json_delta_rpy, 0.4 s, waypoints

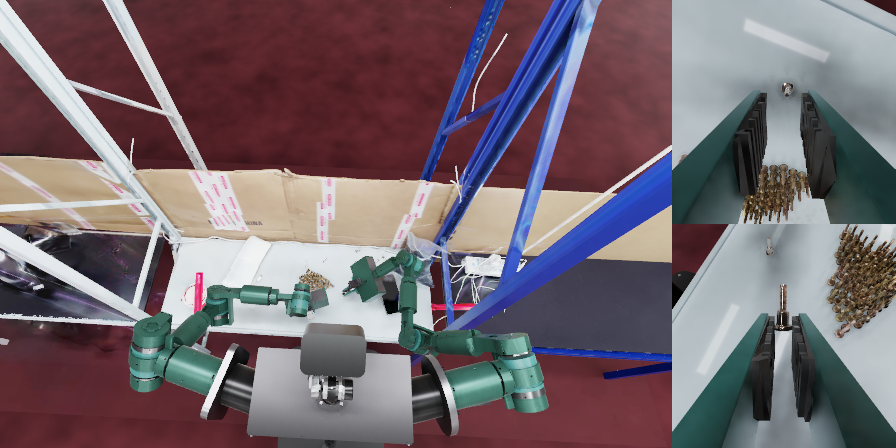R 344 -37 97, -22 61 -76, 94 34 1, 10. L 271 104 70, 1 -3 -100, -34 94 -4, 19. Camera -93 -2 1517, 46 1 -89, 5 -100 1

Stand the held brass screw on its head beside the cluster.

{"right": {"position": {"x": 0.7, "y": -0.4, "z": 0.2}, "rotation": {"roll": 0.0, "pitch": -0.1, "yaw": 0.0}, "grip": 0.09}, "left": {"position": {"x": 6.9, "y": -8.3, "z": 22.5}, "rotation": {"roll": -15.6, "pitch": -5.6, "yaw": 0.6}, "grip": 0.23}}
